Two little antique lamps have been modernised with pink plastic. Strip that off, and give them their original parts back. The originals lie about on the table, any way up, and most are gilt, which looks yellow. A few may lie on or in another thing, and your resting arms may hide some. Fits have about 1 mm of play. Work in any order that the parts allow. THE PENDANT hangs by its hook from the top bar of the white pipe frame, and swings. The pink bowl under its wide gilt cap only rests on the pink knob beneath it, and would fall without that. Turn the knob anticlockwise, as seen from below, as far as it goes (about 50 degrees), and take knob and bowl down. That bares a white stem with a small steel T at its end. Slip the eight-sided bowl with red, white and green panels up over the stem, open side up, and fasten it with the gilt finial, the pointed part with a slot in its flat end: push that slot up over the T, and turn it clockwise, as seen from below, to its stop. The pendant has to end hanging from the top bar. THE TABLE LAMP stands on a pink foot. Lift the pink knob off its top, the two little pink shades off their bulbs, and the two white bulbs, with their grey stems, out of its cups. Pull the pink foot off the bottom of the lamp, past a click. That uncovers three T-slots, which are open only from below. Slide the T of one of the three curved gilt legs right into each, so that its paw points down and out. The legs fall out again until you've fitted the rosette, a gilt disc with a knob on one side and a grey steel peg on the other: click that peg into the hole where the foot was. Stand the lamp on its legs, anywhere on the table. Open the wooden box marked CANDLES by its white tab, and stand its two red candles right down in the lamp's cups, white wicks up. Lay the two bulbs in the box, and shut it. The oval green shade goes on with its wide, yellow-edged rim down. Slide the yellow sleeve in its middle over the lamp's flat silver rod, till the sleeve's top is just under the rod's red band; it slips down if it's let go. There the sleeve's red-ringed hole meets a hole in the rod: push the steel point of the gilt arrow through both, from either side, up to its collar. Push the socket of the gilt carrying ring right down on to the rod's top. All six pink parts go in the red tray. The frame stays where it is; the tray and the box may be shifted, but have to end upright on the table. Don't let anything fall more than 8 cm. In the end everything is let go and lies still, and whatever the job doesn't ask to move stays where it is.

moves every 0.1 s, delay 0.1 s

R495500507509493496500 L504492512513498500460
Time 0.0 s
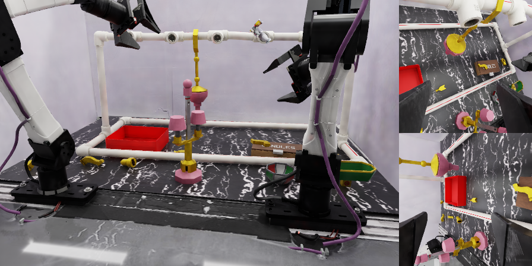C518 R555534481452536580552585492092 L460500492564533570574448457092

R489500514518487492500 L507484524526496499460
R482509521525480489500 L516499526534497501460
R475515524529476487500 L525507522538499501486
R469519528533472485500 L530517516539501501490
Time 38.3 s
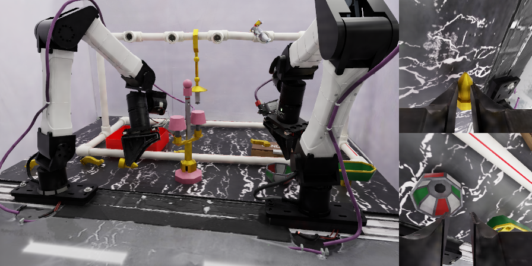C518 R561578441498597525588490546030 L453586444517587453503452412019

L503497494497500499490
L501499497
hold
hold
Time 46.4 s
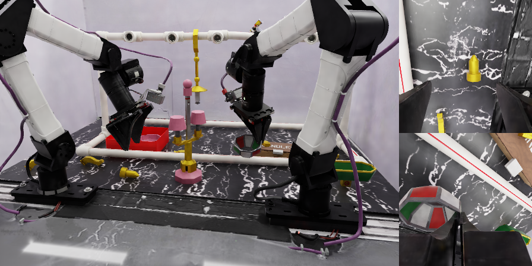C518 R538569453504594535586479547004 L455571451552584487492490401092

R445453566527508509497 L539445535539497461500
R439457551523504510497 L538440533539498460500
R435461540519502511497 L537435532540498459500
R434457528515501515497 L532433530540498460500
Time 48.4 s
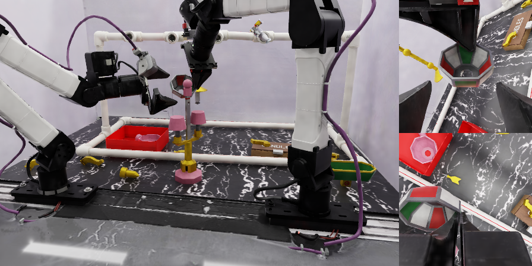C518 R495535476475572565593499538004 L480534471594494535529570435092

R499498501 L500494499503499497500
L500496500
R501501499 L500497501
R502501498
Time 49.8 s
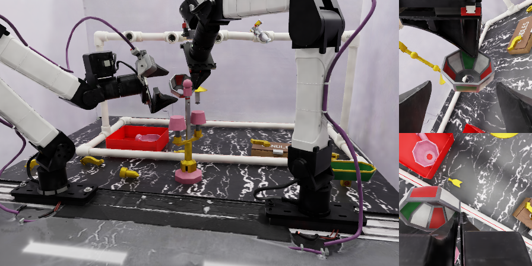C518 R494535477474570566593500537004 L480532471593489535532572438092

hold
hold
hold
hold
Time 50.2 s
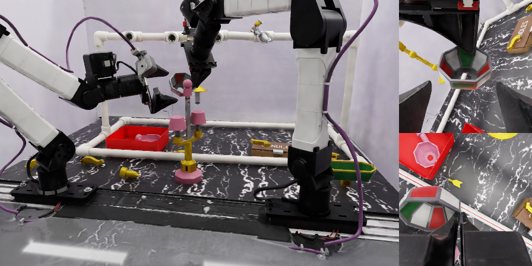C518 R494534477473570566593500537004 L480533471593490535532571438092

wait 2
L506498502500501501500
L512497504499502501500
L512497504
L514493506500502501500
L513486506
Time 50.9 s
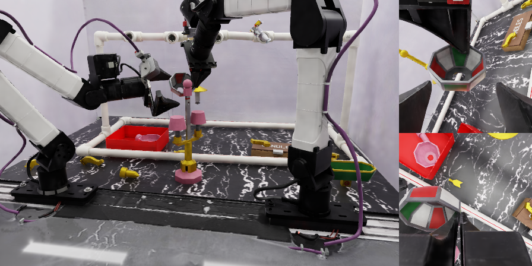C518 R494534477473570566593500538004 L482536471594494534529570435092

L514484506502501499500
L512486505
L511487504501502499500
L512486503502503499500
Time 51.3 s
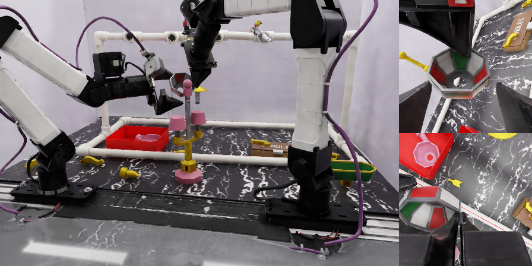C518 R494534477473570566593500537004 L484536473593495535528570435092

L514486503502503499500
L515486502502504499500
L512487501501503499500
L509487501502502499500
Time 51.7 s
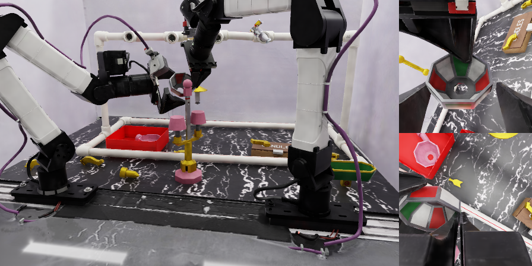C518 R494534477473570566593500538004 L487535474594496534527570434092

L506487500502502499500
L505488501502502499500
L505488501502502498500
L504488502502502498500
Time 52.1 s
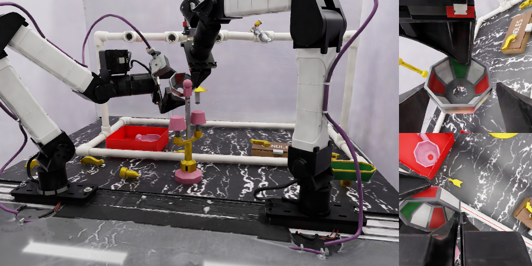C518 R494534477473570566593500538004 L488535474594497533526570434092

L504489501502502498500
L503493500
L501497500
hold
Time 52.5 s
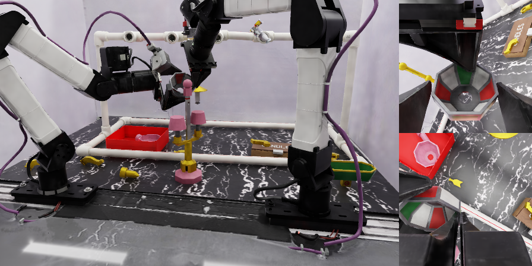C518 R494534477473570566593500538004 L489532474595495532526571434092

L500499501500500499470
L500498500501499499470
L500498500501499499478
L499498500500499499487
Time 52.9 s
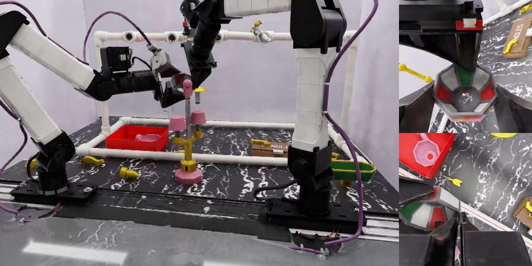C518 R494534476473570566593500538004 L489532474595495531526571434076

L499499501500499499487
L499498501500499499487
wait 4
R500500501500501499514
R500501501499501499514
R504502497498501498513
R507504493497502496500
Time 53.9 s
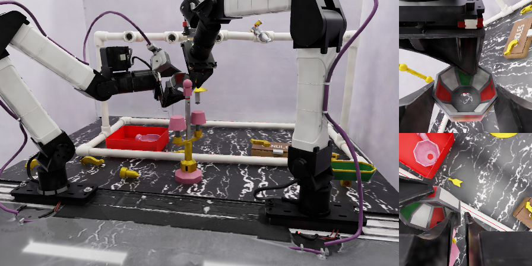C518 R494534476473570566593500538016 L489532474595494532526571434076

R509494486497501497500
R511484479498501498500 L500502499
R510475477500501499500
R510469477501501501500 L499502500
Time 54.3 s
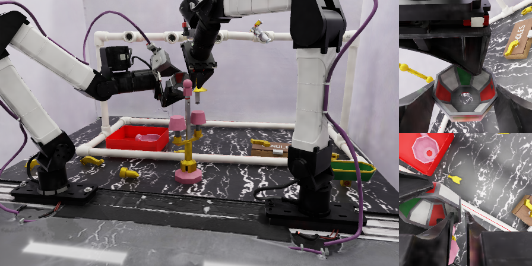C518 R494534475474572565592499538017 L489532474595494532527571434076

R510472482 L500504499499500501490
R509479488 L500506499498500502490
R509489491 L494510502495498503490
R508495493 L488515506492496504490
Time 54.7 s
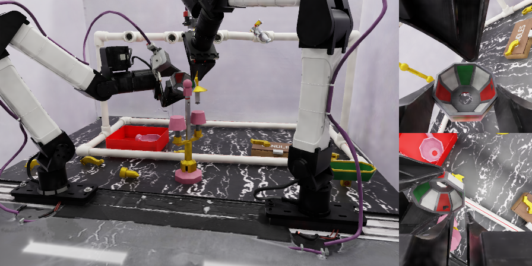C518 R495528471472570566592500539017 L489532474594494532527570434076

R507495493 L471517515488490504490
R506494494 L456518524485484503490
R505496492499500499500 L439518535483477502490
R503497491498498499500 L431519539481473502490
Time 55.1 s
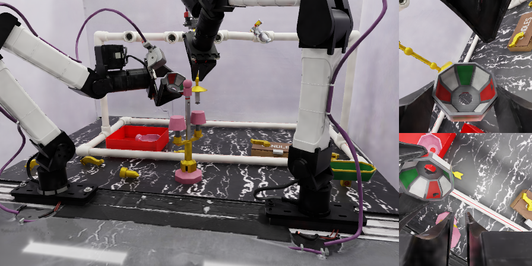C518 R496528470474571565592499538017 L481532479591496542534566433076

R493504492495493498527 L428521540480471502490
R482512493492488497527 L427523539479470501490
R461523497490480494519 L427521537479470500490
R445539501487474491500 L427515537480470499490
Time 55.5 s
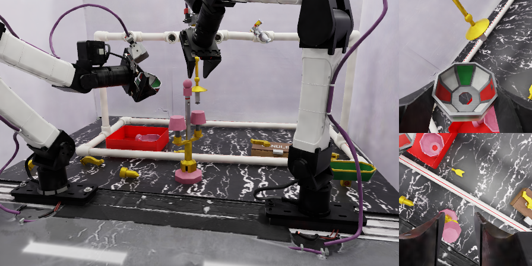C518 R495526469472572563591500541043 L458534492573503568555556438076

R436555498486468488500 L430505535483471498490
R436563493487465487500 L434497534486473498490
R443565479490462487500 L443497530488477498490
R446564469493460488500 L450501526488480499490
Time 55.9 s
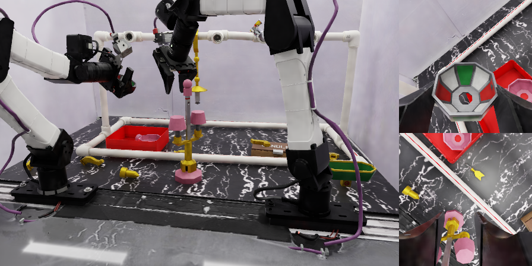C518 R479537470466581549580497560043 L438535501552511585572548449076

R448564462495459491500 L462503520490485499490
R447568461496458492500 L470501516493489499490
R454575460496460493500 L482499510496494499490
R459578460496461494500 L489498505497497499490
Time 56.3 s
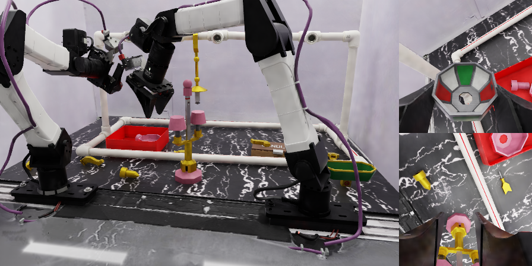C518 R462555458461587530549493587043 L424536509535519592581543461076

R472574461495466496500 L495497502
R480565464495469498500 L498496502
R490554470495476499500 L498495502
R497547475495481498500 L498495502
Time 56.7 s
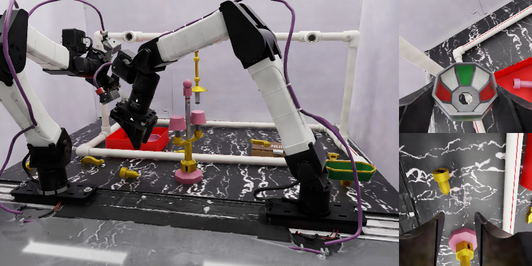C518 R455573446460590515521493597043 L423536510533520592582542461076

R499535483495487499500 L498496502
R499527488496491499500
R500522492496494499500
R501520492496495499500 L502502499
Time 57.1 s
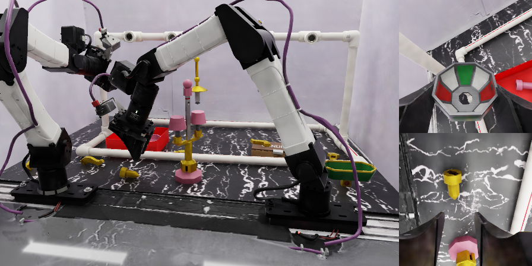C518 R454578443459590511512494599043 L422535510532520593583542462076

R502521491495495498500 L502501499
R503521491495495498500
R503519492496496498500
R503513494497498498500
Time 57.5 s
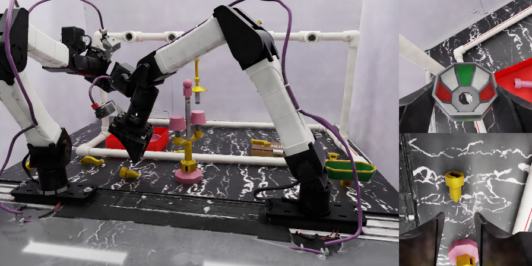C518 R454580442458590509510495599043 L422535510533521592582541461076

R500505498
R498499500
R498497501
R499497501
